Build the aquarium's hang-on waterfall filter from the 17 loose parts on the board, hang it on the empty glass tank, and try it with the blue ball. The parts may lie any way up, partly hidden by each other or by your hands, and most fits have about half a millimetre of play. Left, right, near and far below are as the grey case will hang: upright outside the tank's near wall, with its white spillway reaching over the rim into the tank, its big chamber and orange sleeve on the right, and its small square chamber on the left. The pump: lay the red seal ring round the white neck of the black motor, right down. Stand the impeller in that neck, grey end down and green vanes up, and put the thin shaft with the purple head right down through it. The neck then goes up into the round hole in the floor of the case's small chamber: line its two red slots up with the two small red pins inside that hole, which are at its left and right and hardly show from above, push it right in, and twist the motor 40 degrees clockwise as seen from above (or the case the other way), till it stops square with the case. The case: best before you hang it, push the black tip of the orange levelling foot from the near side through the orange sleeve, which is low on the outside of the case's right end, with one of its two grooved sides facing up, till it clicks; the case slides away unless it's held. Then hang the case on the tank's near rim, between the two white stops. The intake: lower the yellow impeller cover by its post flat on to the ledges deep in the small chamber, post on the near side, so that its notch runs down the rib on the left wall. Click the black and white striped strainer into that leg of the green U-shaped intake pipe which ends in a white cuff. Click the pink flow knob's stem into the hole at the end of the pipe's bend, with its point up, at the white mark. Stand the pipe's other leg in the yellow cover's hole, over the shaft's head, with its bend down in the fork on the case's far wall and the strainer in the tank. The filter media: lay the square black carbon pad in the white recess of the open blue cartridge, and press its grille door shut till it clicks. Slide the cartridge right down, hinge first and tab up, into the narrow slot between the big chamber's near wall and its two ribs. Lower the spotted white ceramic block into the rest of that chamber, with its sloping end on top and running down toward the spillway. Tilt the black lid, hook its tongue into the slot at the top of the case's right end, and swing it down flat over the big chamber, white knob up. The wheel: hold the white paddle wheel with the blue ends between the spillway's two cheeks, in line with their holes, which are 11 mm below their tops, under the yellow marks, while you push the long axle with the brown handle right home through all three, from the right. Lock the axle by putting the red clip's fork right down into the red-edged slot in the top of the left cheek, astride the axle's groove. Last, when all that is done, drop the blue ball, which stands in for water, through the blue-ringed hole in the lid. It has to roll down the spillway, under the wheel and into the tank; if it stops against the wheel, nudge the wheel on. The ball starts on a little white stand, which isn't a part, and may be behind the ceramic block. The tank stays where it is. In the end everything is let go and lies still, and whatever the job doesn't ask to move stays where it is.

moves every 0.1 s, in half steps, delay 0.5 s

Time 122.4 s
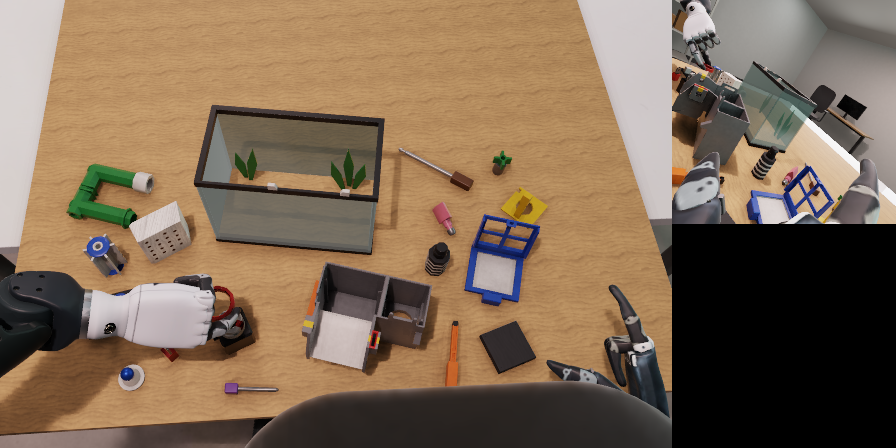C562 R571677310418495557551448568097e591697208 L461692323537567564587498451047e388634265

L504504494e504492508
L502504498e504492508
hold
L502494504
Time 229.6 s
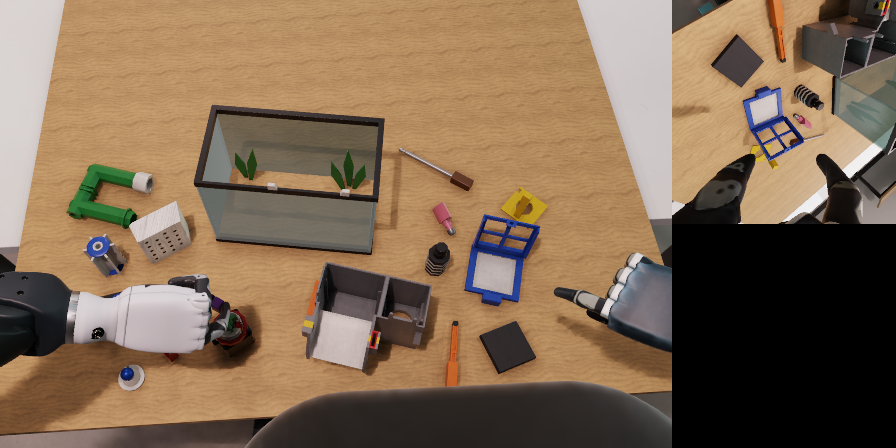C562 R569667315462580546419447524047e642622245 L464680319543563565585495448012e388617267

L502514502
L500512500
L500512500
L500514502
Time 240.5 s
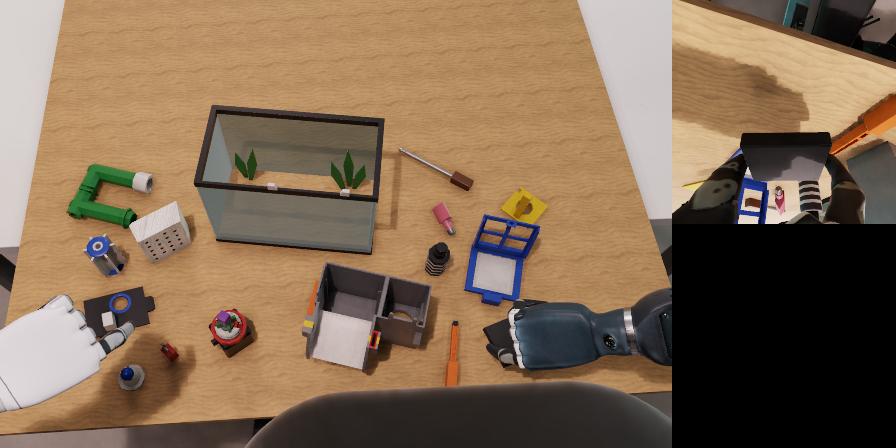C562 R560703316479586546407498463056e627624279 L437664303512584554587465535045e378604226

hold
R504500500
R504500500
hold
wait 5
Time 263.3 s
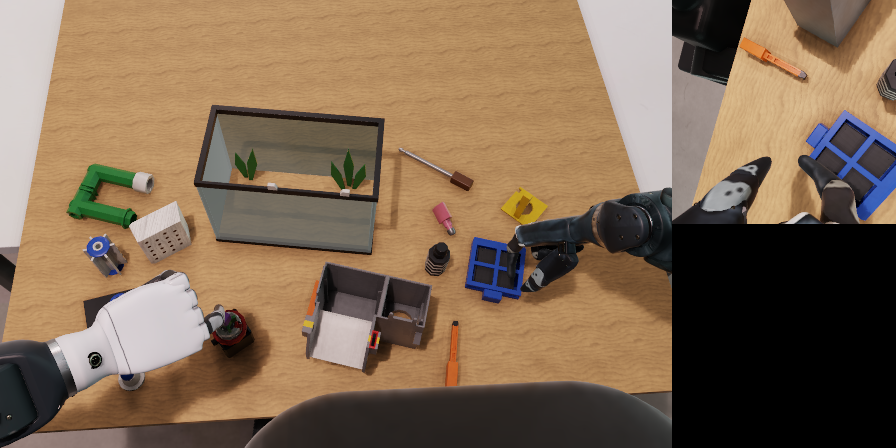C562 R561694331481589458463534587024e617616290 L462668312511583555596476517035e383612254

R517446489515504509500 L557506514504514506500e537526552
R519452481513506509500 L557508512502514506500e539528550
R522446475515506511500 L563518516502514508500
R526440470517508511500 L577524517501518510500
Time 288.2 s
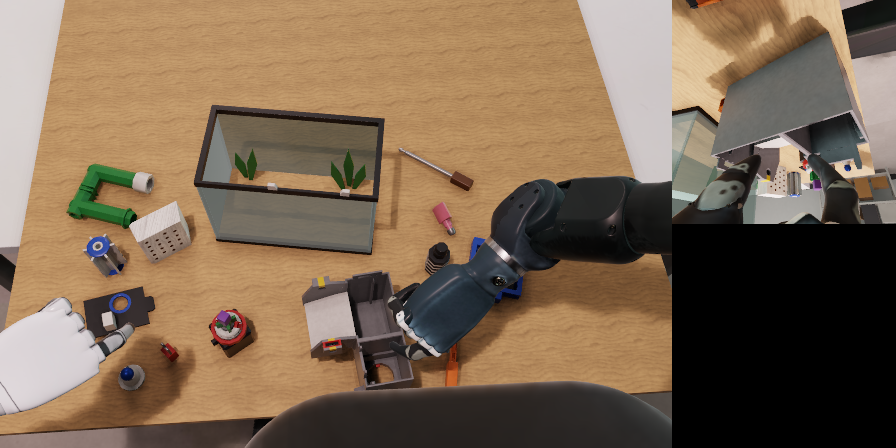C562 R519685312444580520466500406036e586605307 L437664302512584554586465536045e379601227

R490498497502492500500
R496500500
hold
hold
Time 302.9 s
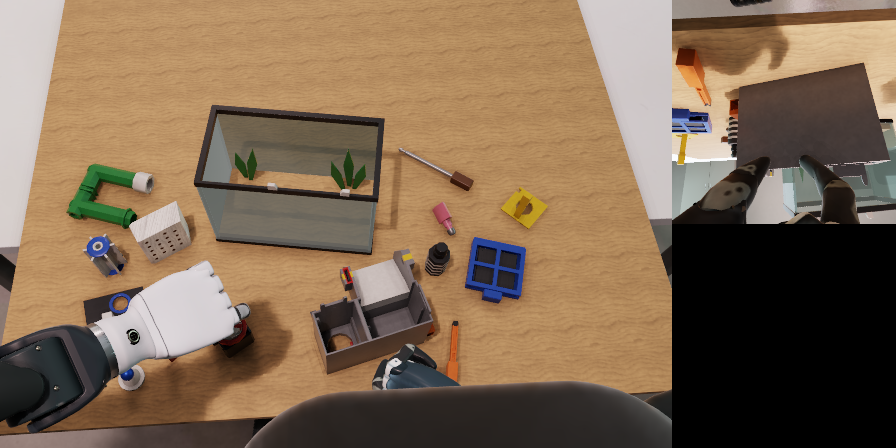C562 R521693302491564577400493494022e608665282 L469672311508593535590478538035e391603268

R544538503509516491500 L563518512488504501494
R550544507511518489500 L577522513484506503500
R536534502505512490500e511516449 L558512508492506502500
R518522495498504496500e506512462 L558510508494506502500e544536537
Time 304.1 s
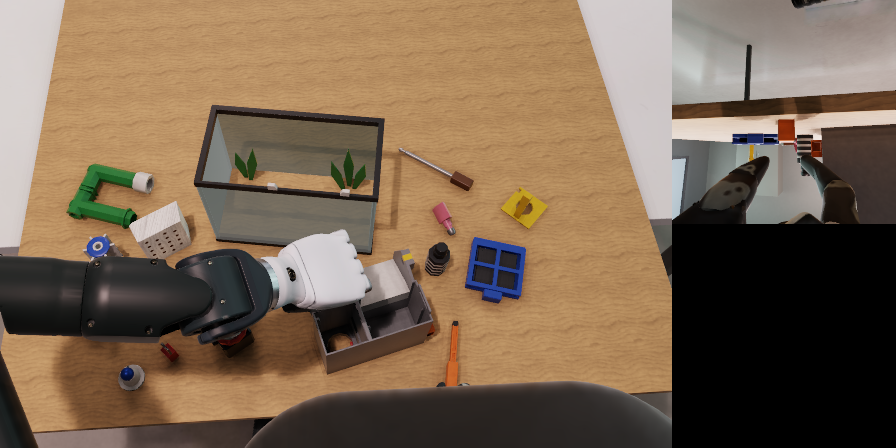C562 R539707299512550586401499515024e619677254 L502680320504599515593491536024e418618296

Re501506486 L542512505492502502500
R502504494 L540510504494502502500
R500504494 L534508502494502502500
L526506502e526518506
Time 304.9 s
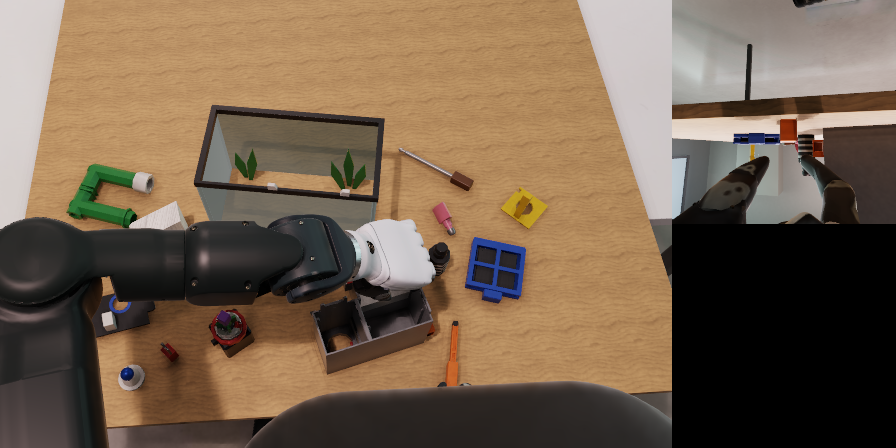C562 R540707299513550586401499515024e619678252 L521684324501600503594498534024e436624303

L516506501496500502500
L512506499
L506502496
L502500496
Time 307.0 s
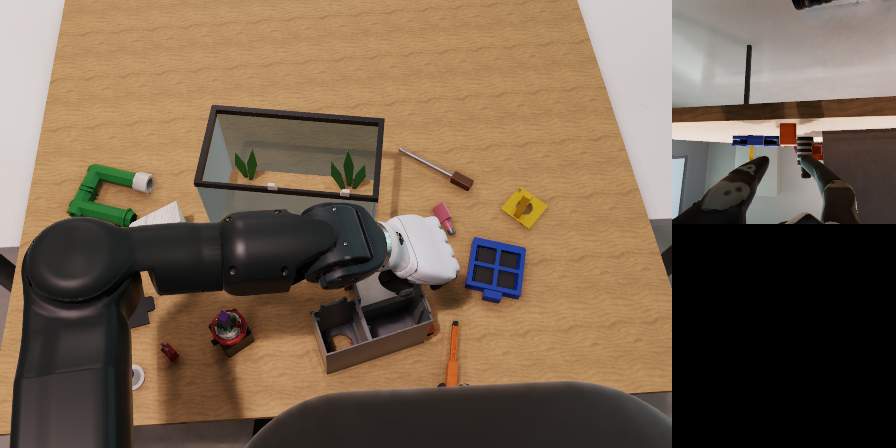C562 R540708299512550586401500514024e619678252 L527686325500600499594501533024e443627305

R500516506 L500518500
R500518504 L500520500e496526496
R500508506 L500514500e496524496
R498502504 L500510496
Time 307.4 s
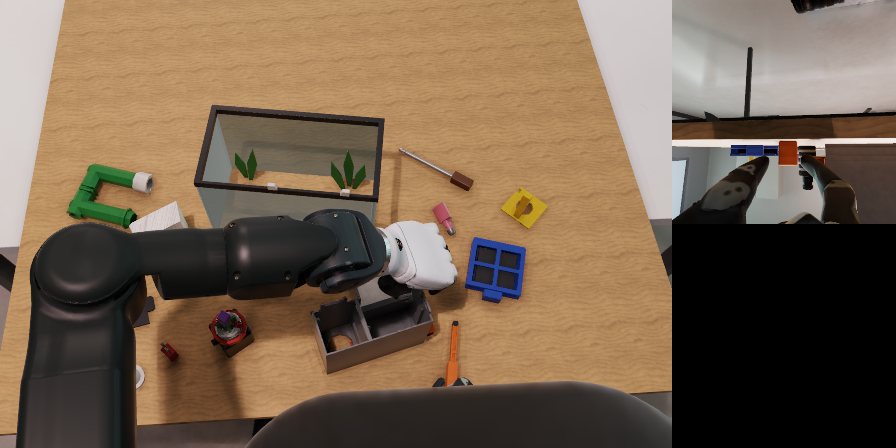C562 R540711302513550586401499515024e618678252 L527690325499600499595501532024e444630305

Re499504490 L500504500
Re499504490 L500502502
R498502496
R498504496
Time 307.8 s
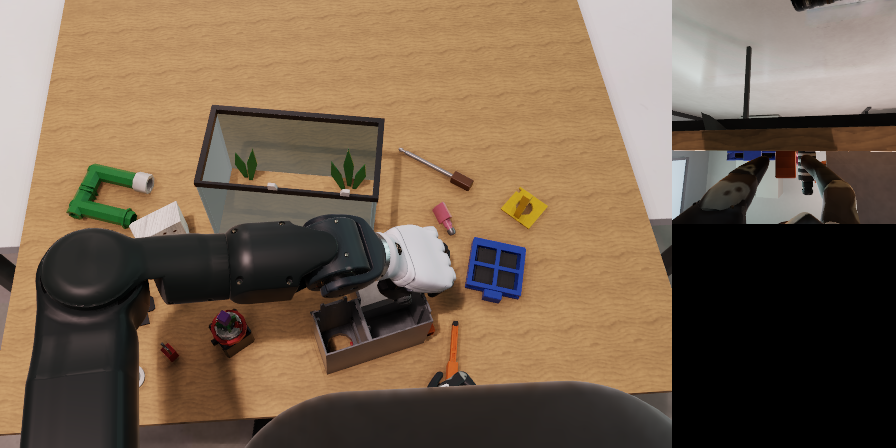C562 R540713304513550586401499515024e618679251 L527693326500600499595501532024e444632305

hold
hold
hold
R498500498500498500473 L500502500502500500479
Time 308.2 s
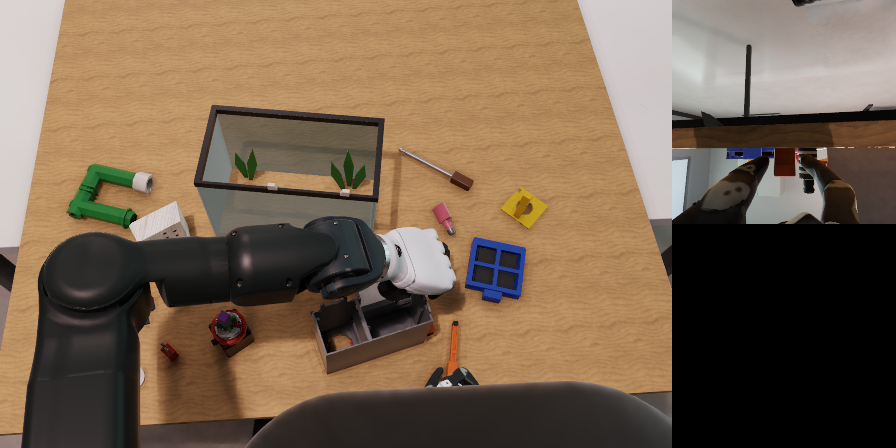C562 R540713305513549586401498516024e618680250 L527694325500600499595501532024e444633304

R498500498500498500473 L500502500502500500479
R500500500500500500490
R500500500500500500490
R500500500500500500490
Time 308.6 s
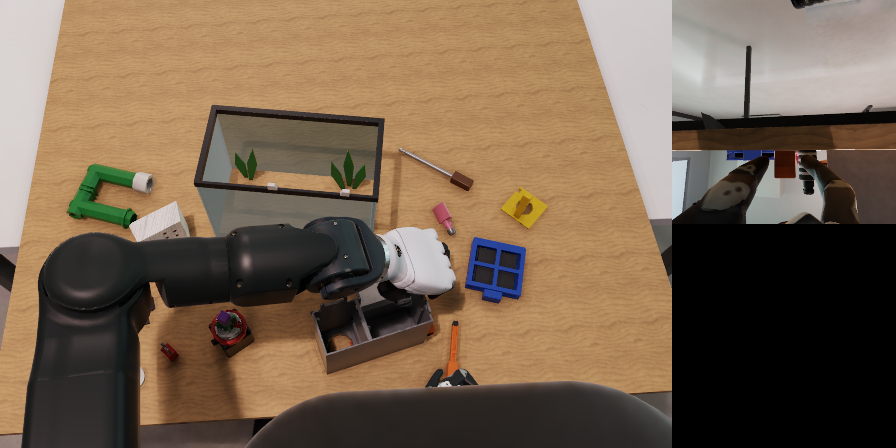C562 R540713305513550586401498516024e618680250 L527694325500600499595500532024e444634304

hold
hold
hold
hold
L500502500
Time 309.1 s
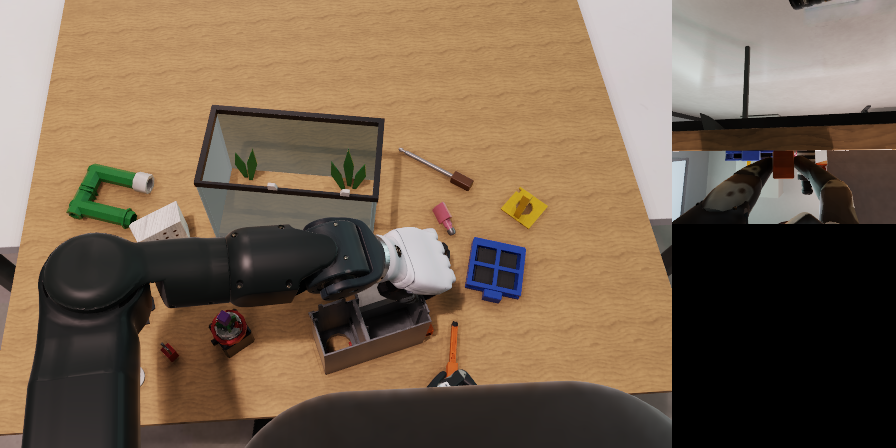C562 R540713304512550586401498515013e618680250 L527694326500600500595500532002e444634304

L500504500
L500506500
L498510500
L498508498
L498508498
L498508498
L498508498
L498508498
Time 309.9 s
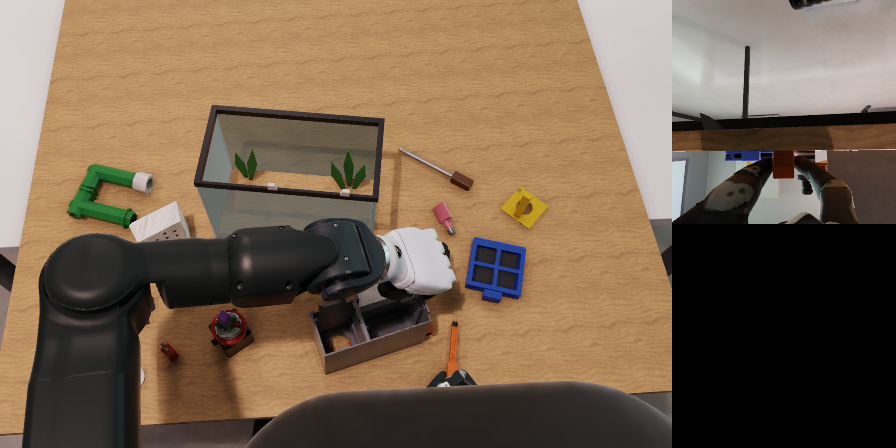C562 R540713304512550586401498515013e618680250 L527694326500600500595500532002e444634304

L498508500
L498508500
L498508498
R505490482500488500490 L498508498
R510480469500480500490 L498508498
R520482475500484498490 L498508498
R519486481502478496490 L498508498
R513490481502470498490 L498508498
R517492491502482496490e529466490 L498508498
R514494501504480496490e522470493 L498508498
R503500490500470498490 L498508498
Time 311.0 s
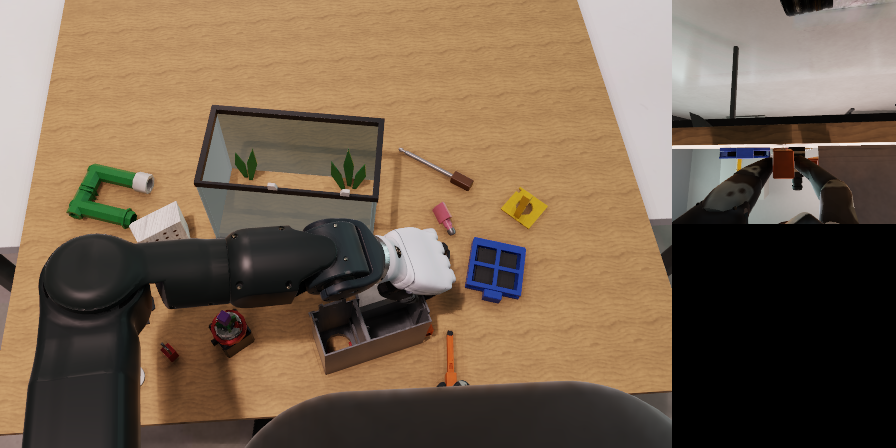C562 R540712300504550586400498506013e621676249 L527694326500600500595500532002e444634304

R508504494500482496490 L498508498
R509500513504486496490 L498508498
R499498512502480498490 L498508498
R499496518502488498490 L498508498
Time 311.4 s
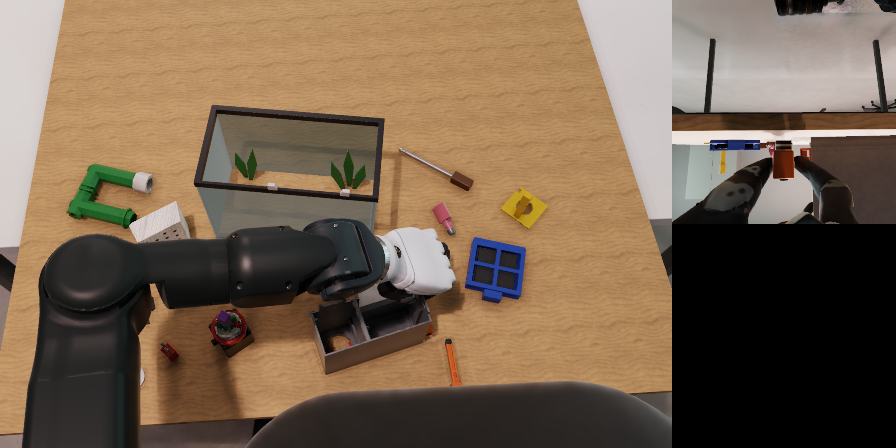C562 R540709297489549586401497488013e627668249 L527694326500600500595500532002e444634304

R499492524504496498490e498502504 L498508498
R495494520e496508500 L498508498
R497498510 L498508498
R496502500 L498508498
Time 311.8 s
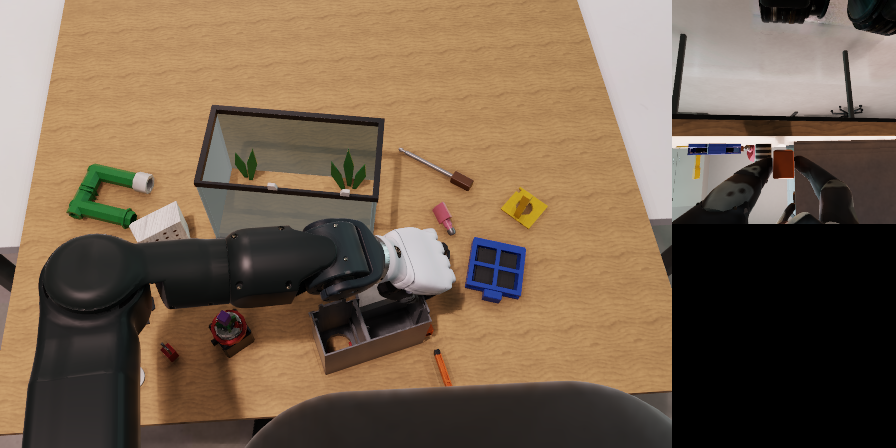C562 R539710294475550583404497473013e630664250 L527694326500600500595500532002e444634304

L498508498
L498508498
L498508498
L498508498
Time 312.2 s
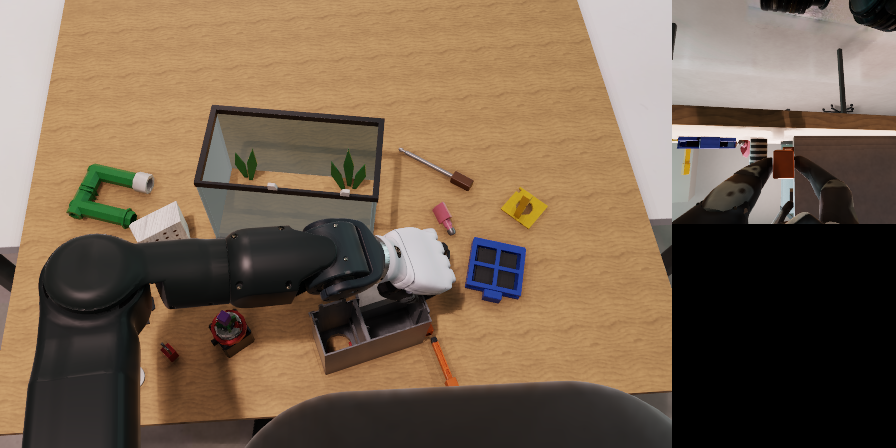C562 R539709298473549583405499469013e630663252 L527694326500600500595500532002e444634304

L498508498
L498508498
L498508498
L498508498
L498508498
L498508498
L498508498
R500500502 L498508498
L498508498
R498500504 L498508498
R498500506 L498508498
R498498506502500502490 L498508498
R498498506 L498508498
R498498504 L498508498
L498508498
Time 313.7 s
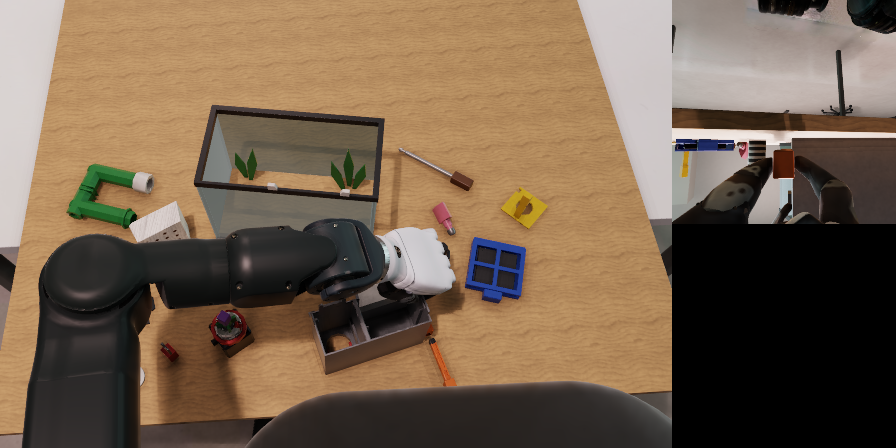C562 R539710298473550582405499469013e629664252 L527694326500600500595500532002e444634304

L498508498
L498508498
L498508498
L498508498
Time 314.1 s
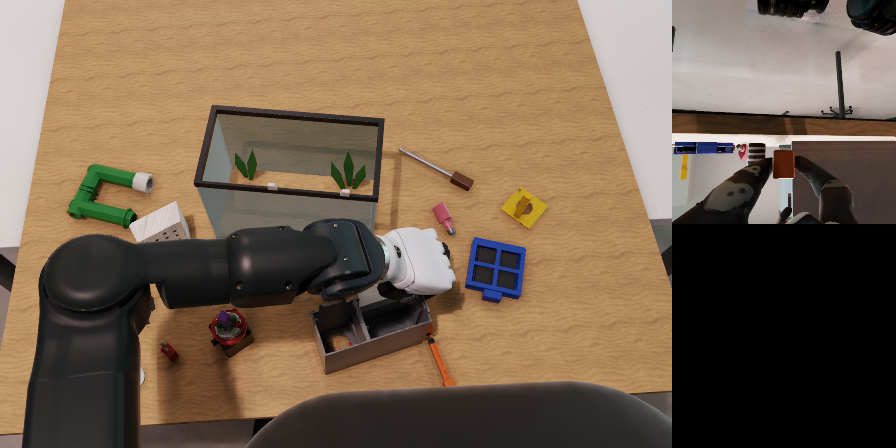C562 R539710298472550582405499469013e629664252 L527694326500600500595500532002e444634304

L498508498
L498508498
L498508498
L498506498
L498508498
L498508498
L498506498
R500502500 L498508498
R500502502500498498490 L498508498
R500500504 L498508498
R500500504 L498508498
R500500504 L498506498
R500502504 L498508498
R500504506 L498508498
R498502506 L498506498
R498502508 L498508498
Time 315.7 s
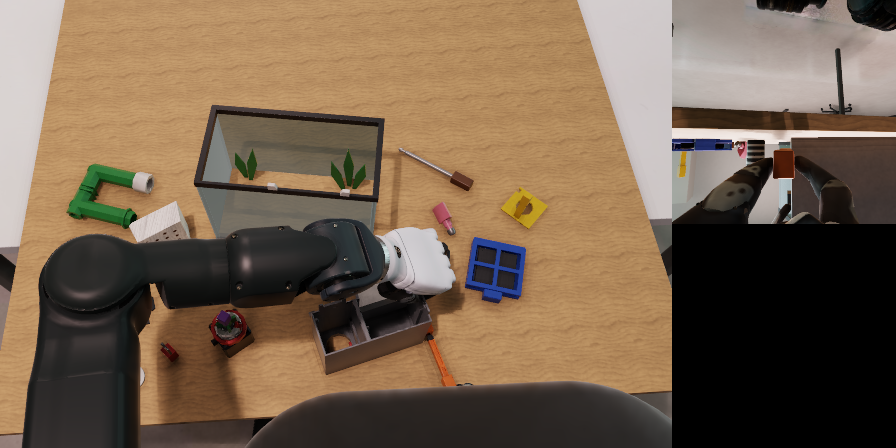C562 R538709299472549583405499469013e629664253 L527694326500600500595500532002e444634304

R498500508 L498508498
R498500508 L498508498
R497500510 L498508498
R495500512 L498508498
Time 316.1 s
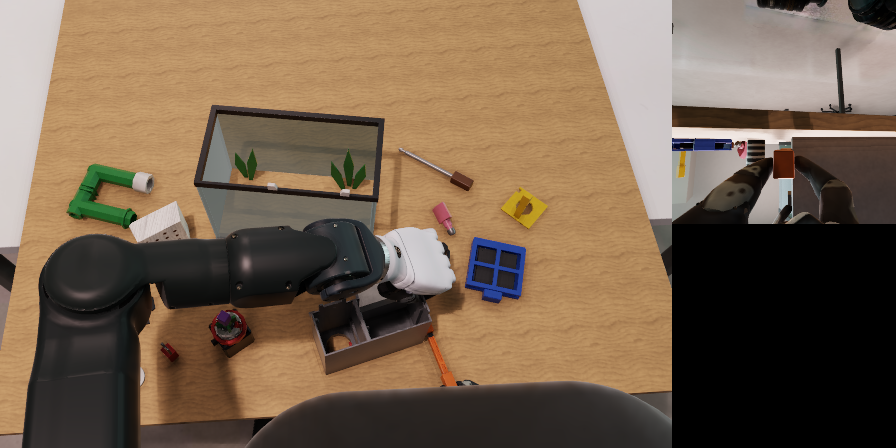C562 R538709300472549583405499469013e629664254 L527694326500600500595500532002e444634304

R495500514 L498508498
R495500516 L498508498
R495500516 L498508498
R495500512 L498508498
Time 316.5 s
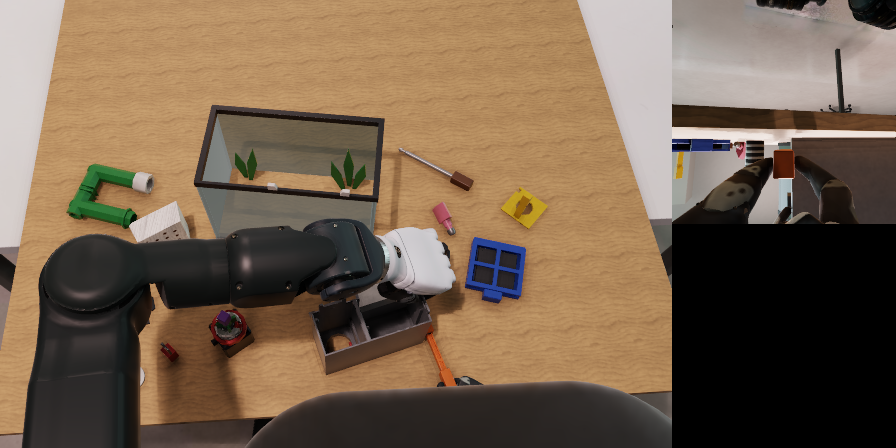C562 R538710302472549582405499468013e628664255 L527694326500600500595500532002e444634304

R495500512 L498508498
R495500514 L498508498
R497500512 L498508498
R495500512 L498508498
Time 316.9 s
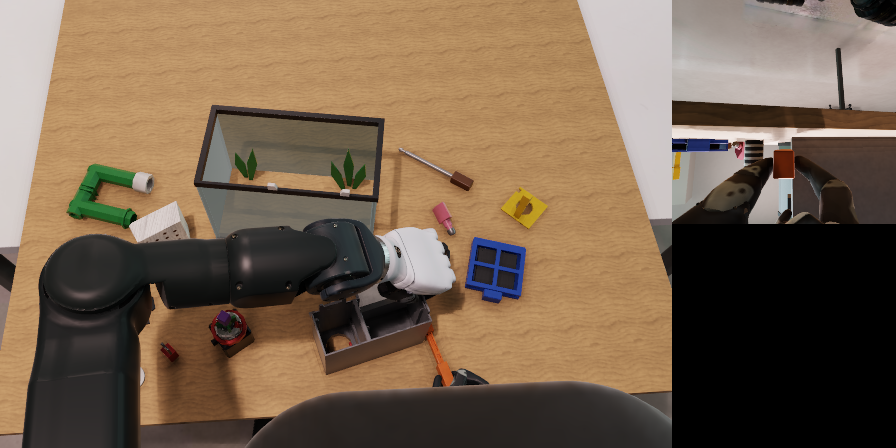C562 R537710304472549582405499469013e627665256 L527694326500600500595500532002e444634304

R495500514 L498508498
R495500512 L498508498
R495500512 L498508498
R495500514 L498506498
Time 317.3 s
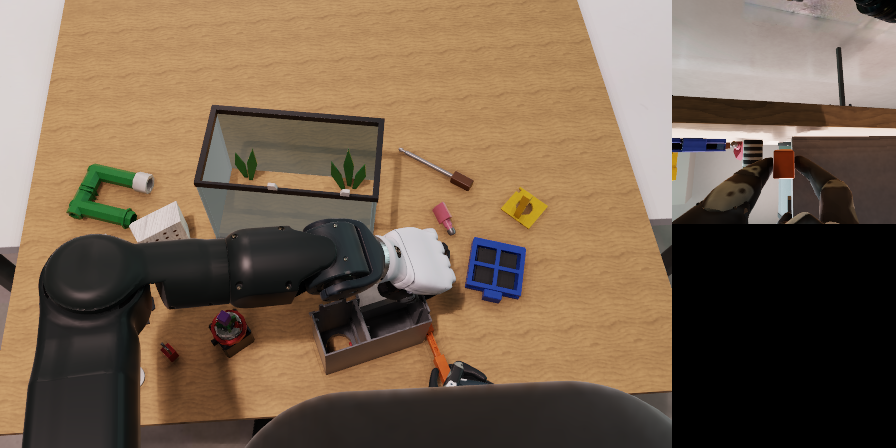C562 R536710306472549582405499469013e626665258 L527694326500600500595500532002e444634304

R497500512 L498508498
R495500512 L498508498
R495500514 L498508498
R497500512 L498508498
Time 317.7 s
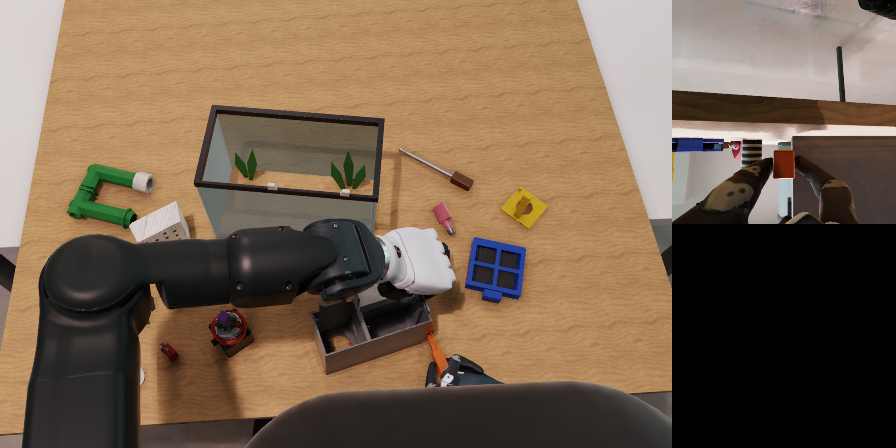C562 R535710309472549583405499469013e625665260 L527694326500600500595500532002e444634304

R495500512 L498508498
R495500514 L498506498
R495500512 L498508496
R497500512 L498508498
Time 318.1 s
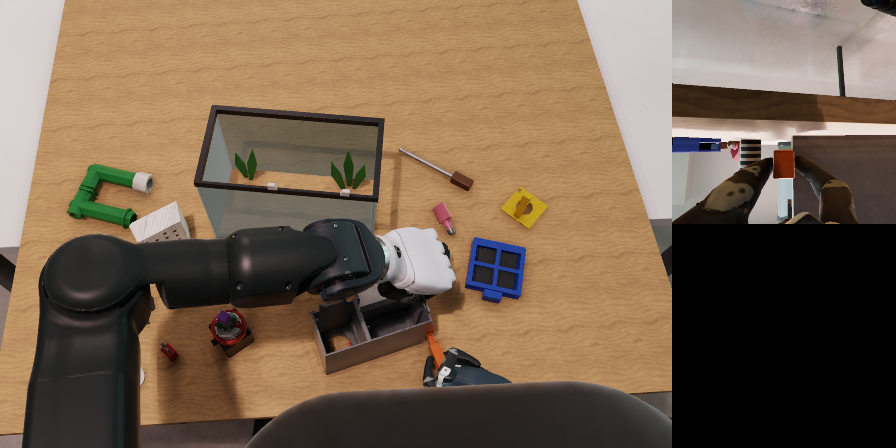C562 R535710311472549582405499468013e625666261 L527694326500600500595500532002e444634304

R500500500 L498508498
R500500500 L498508496
L498508498
L498508498
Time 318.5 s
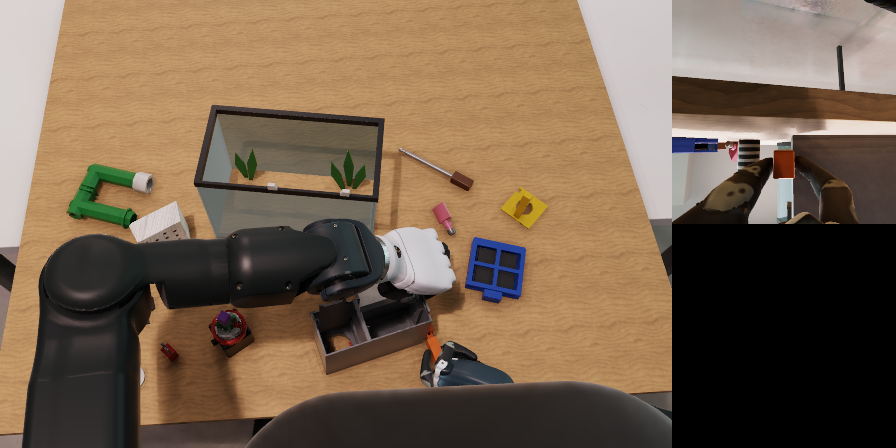C562 R534710313472549582405499468013e624666263 L527694326500600500595500532002e444634304

R500502504 L498508496
R498502508 L498506498
R495500510 L498508496
R495500512 L498508496
R495500512 L498508498
R495502516 L498508498
R495502512 L498508496
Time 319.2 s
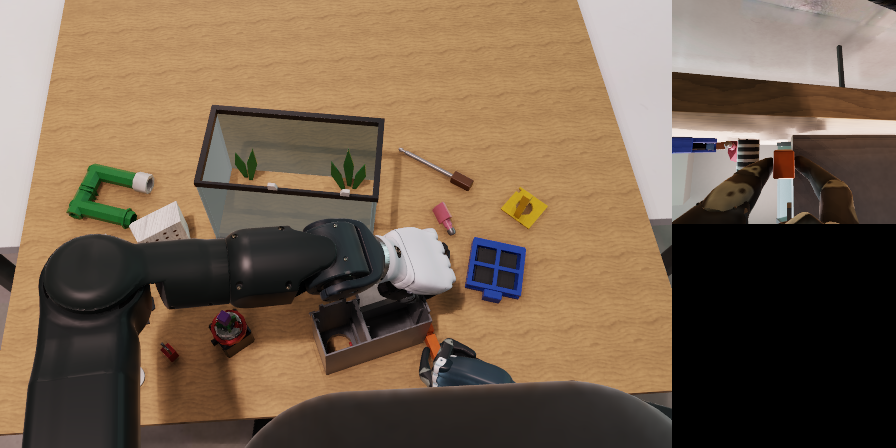C562 R534710314472549582405499468013e623666263 L527694326500600500595500532002e444634304

R496500508 L500508492
R500500500 L501508490
L501508490
L501508490
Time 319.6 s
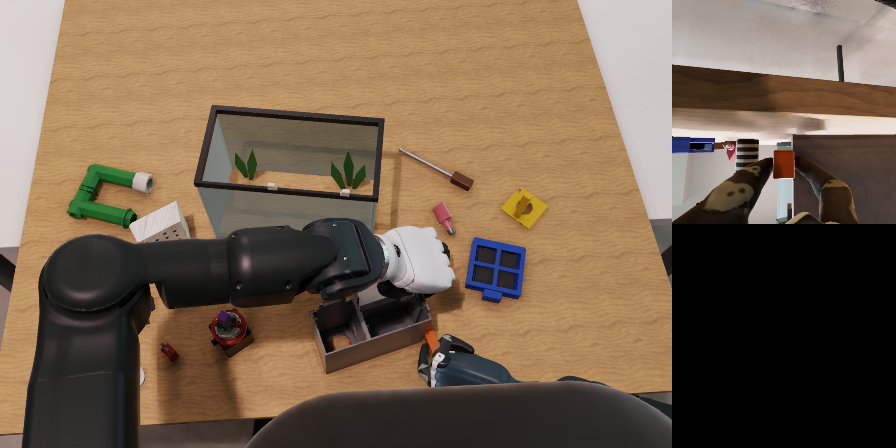C562 R533710315472549582405499468013e623666264 L527694327500600501594500533002e444634304

L501508490
R500502500500500500520 L501508490498502500520
R500500500500500500520 L501508490498502500520
R500500500500500500512 L500506492498502500512
R500502498500500500505
L502496500
L502496500
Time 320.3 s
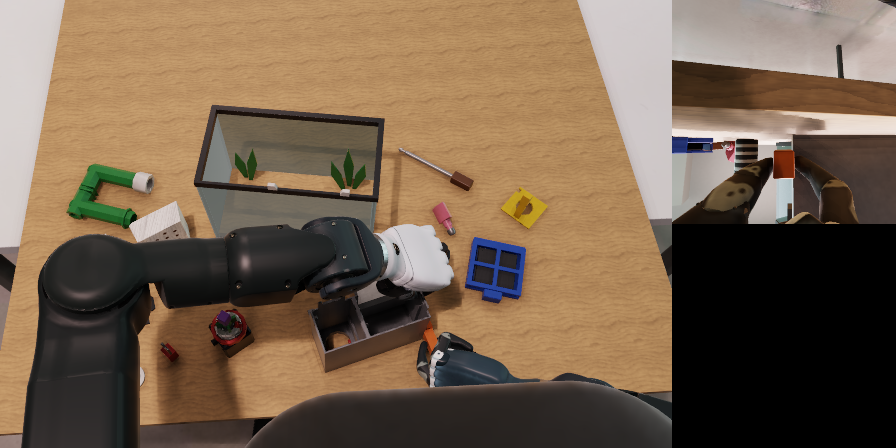C562 R533710315471549582405499468014e622666265 L527694327500600501594500533004e444634304

L502496500
L502496500
L502496500
L502496502
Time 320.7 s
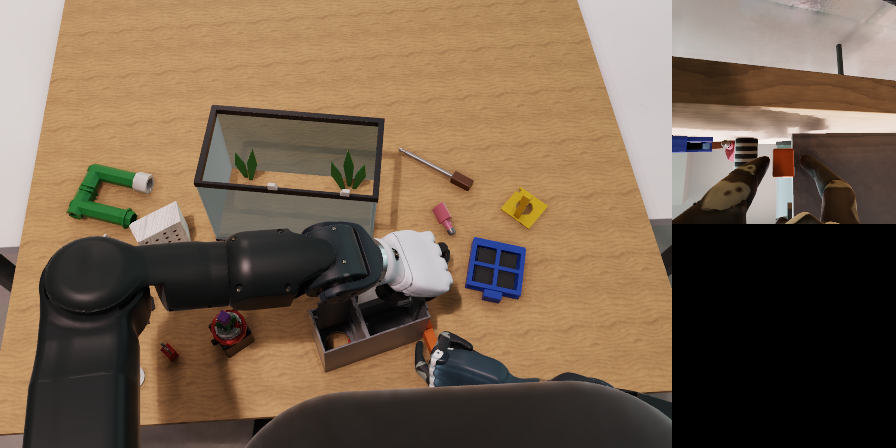C562 R533709316471549582405499468023e622666265 L527696325500600500595500533015e444634304

L502496502
hold
hold
L502496500
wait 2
L500470502
L498440502
L498422506
L482422505502498500505
L470424500502498500505
L462426498502498502505
L472450502e474478494
R507474478 L464434500504498500506e465472490
R515448457498500500500 L450414493502498500505
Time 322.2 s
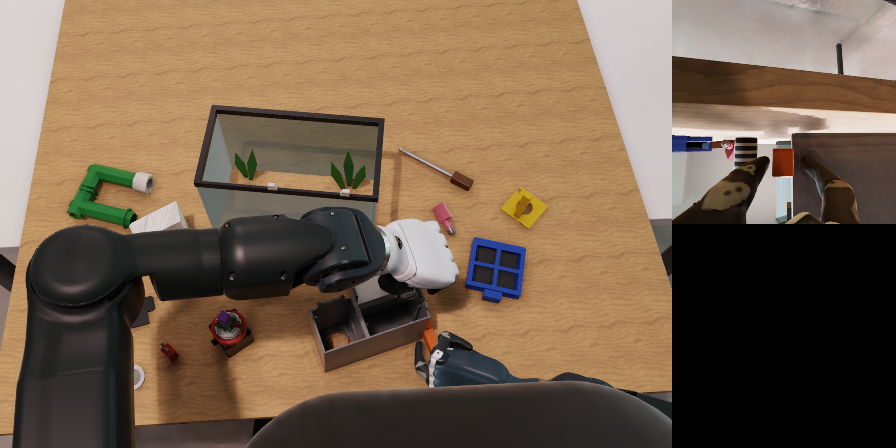C562 R533709316471549582405499468024e622666265 L527686325501600499595500532015e442629304

R495444454490498497500 L436420492502498500508
R476454466482500493500 L434436496504498498508
R457448475484496495500 L430456490502500500505
R445440489486494497496 L425482487500498502509
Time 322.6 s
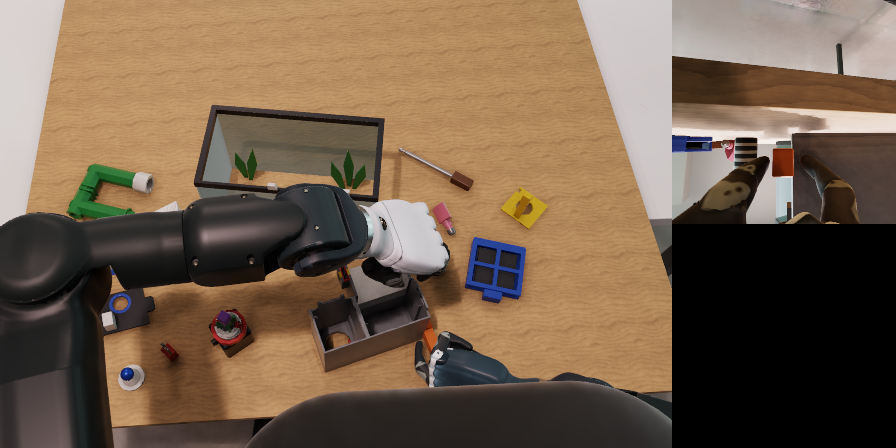C562 R533709315472549583405499468024e623666265 L521673324500600499595500532017e436621303

R440444498486494495500 L423500487500498500509
R434442506488494495500e444456603 L421512483500498500506
R449454507494494500500e459452580 L445512489
R452448525498494500500 L450522493502496502509
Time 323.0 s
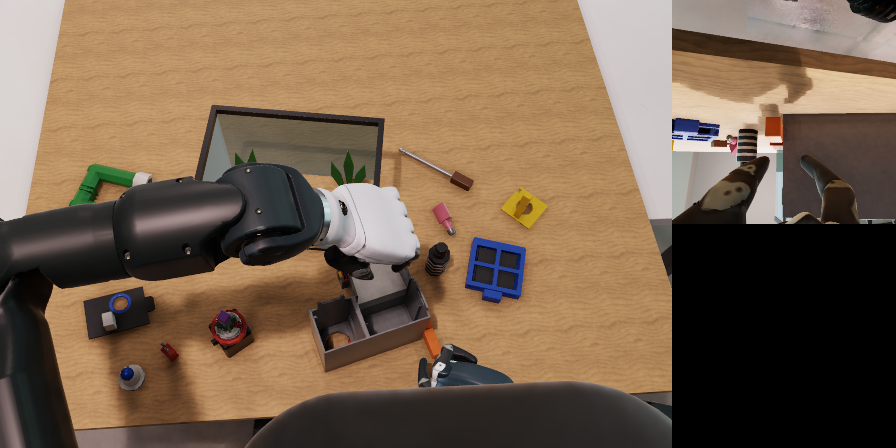C562 R532701307475558577405499470024e624661266 L511661321501600500595499532022e426614299

R454454531488498495500 L444534491506498502509e454530469
R446454533486496495500 L433542486506498504506e444536461
R456460527494496498500e456442559 L453532489
R460476538492496498500e455438553 L457536489508494506509
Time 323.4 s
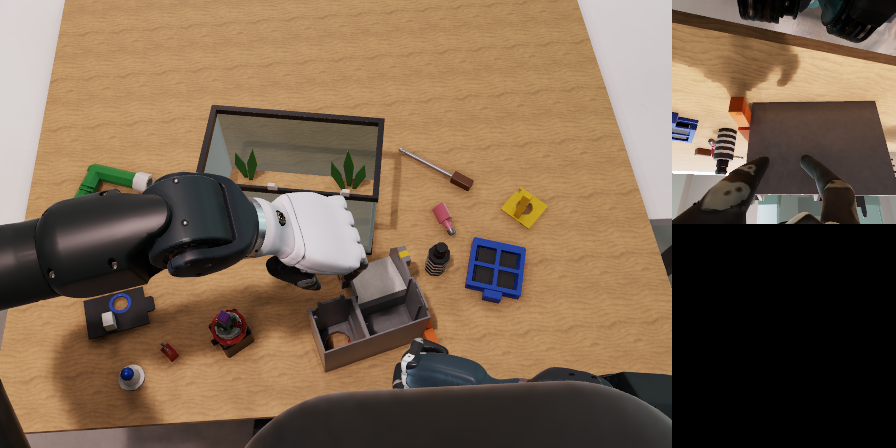C562 R523694305477570568405500469024e617657280 L497660318500600500595500532027e413614293

R457484553484496495500 L453546489519494509509
R454480563486498495500 L451552483517494509506
R468482536 L453558481519492513507
R481488511e481462519 L453562483527492516507
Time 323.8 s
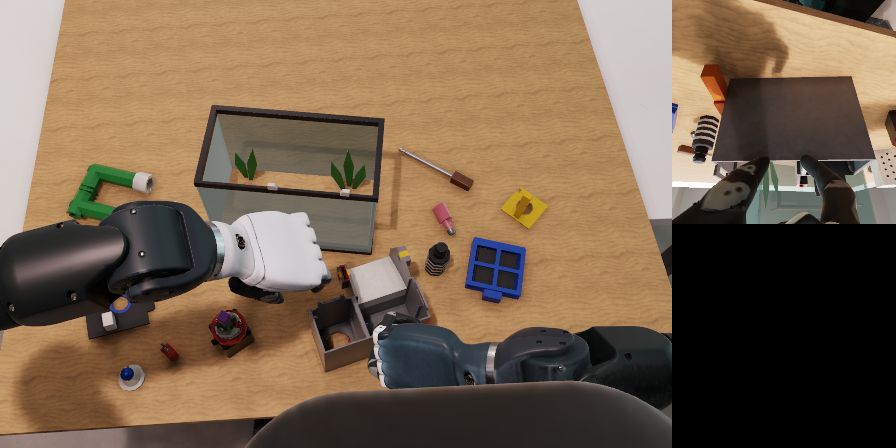C562 R516688309479577560405499468024e609649292 L487666316498600504595500532033e405618287

R492494498e491462513 L471546480513496511505
R498492502 L475550478511494511508e493562486
R496486506 L473552490527492516507e497588482
R498494500 L478570475525494516508
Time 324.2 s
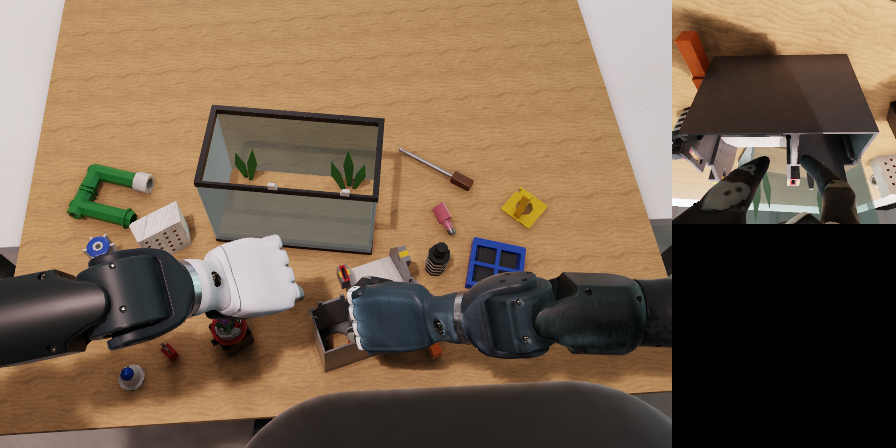C562 R509687318482584551405499468024e601640300 L479673315492598518593501536039e399622282

Re496478506 L480576469523494515507
Re496474506 L484572471525494516506e512622463
R500492502 L488572471523494515505e515636447
R498490504 L494574470521492513505
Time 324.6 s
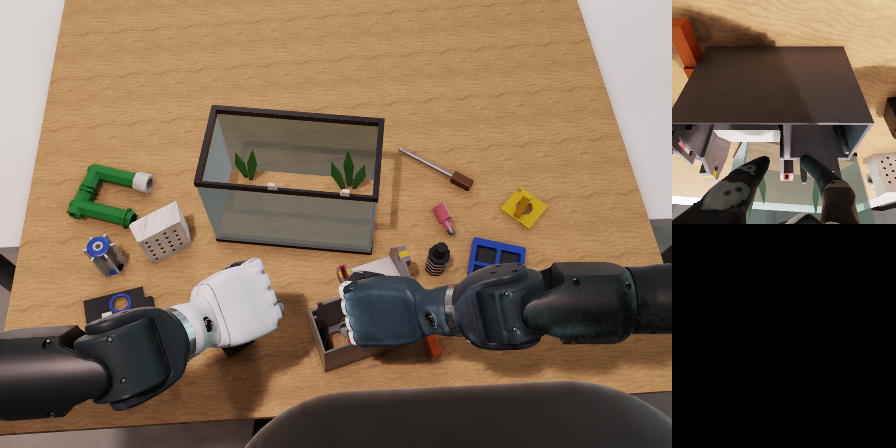C562 R508686318482584551406500467024e599635302 L472681315481591537591503540046e397631278

R498496500 L496570472521490513500
L500554474507494508500
Re496484504 L501548478509496509500e520584431
Re496482504 L498532492525494514500e525590417
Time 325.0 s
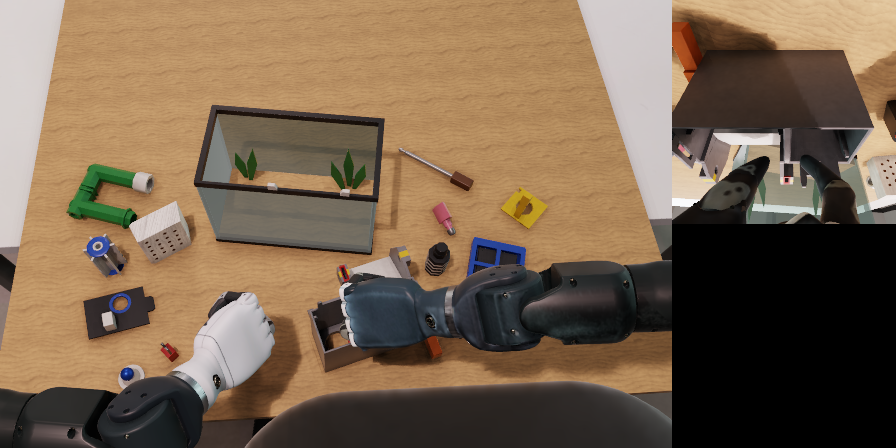C562 R508687318482584550406500467024e598633303 L467691314468575558589504545051e399649274

R498494502 L499542480512492507500
R498492502 L507540478510494507500
R500496500 L507524490519494509500e530558438
L509528489515496509500e532560428
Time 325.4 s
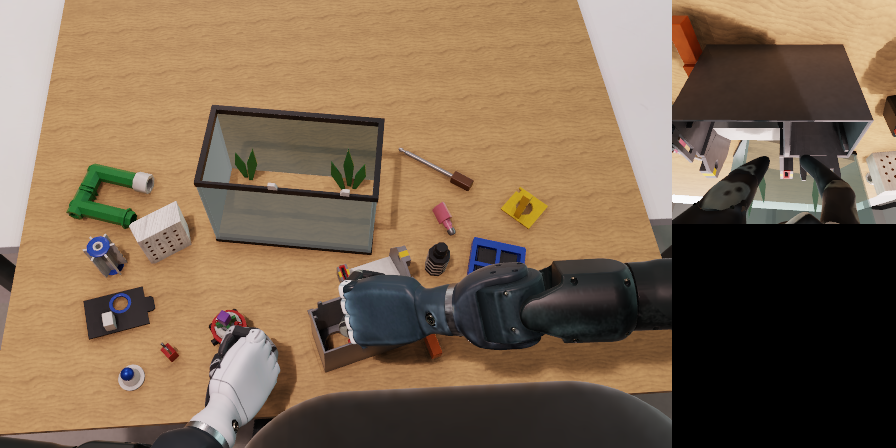C562 R508686318482584551406500467024e598632303 L467699312460562568587504549052e403668265

L503528484504494504500
L503522488508494504500
Re496488504 L508512494517494509500
Re496486504 L510520493517496509500e536540442
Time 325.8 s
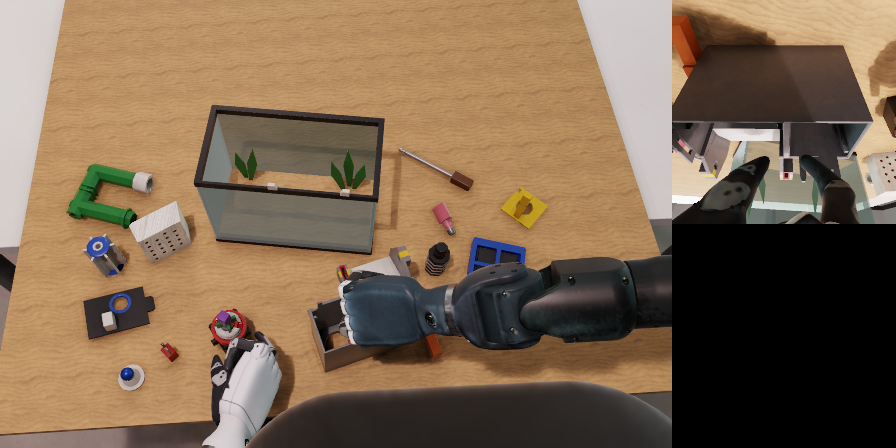C562 R508686318482584551406500466024e598630304 L466703311453546575585502553052e407680254

R498496502 L511518491510498505500e529534444
R498494502 L499520488
L498508494
hold
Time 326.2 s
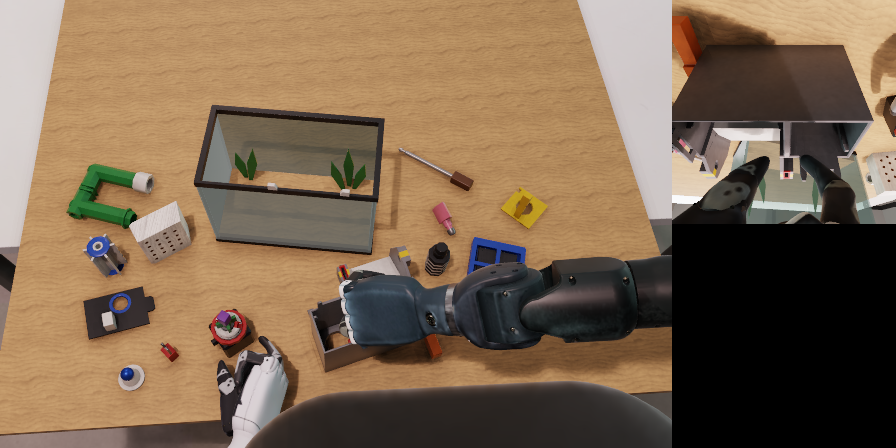C562 R508686318481584551406499467023e598630304 L467705310448535578583501555052e412688244

hold
hold
hold
hold
